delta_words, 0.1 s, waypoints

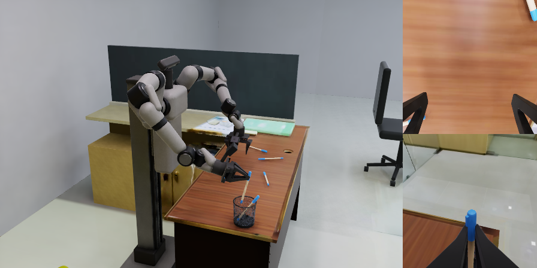R 172 650 1306, 95 30 -10, -10 0 -99, 7. L 190 768 1846, -3 100 1, -95 -3 31, 89. Base. Camera 857, 0 34 94, 100 0 0

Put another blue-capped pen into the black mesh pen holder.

R left 3 down 42 away 1 tipleft 2 close 7 B500500500
